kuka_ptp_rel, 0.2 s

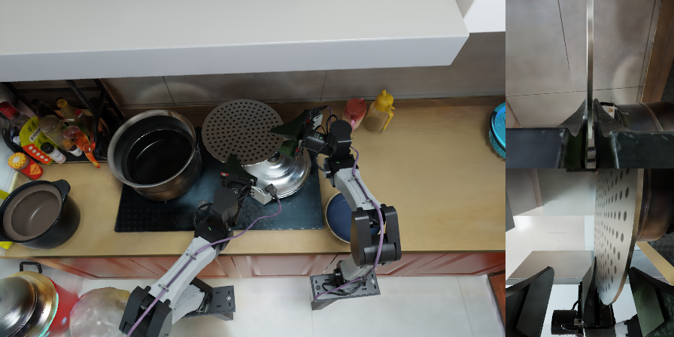R joints 2 91 59 32 -58 90, 395 -58 315, 51 86 -1, -1 0 -100, 83. L joints -36 63 38 21 -15 91, 349 70 301, 93 -36 -7, -5 6 -100, 4. Camera -127 23 1152, 46 0 -89, -11 -99 -5

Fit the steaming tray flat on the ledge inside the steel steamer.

R: GRIP(87.0)
L: PTP_REL {A1 0.07, A2 -0.18, A3 -0.11, A4 -0.08, A5 0.08, A6 0.02}
L: GRIP(0.0)
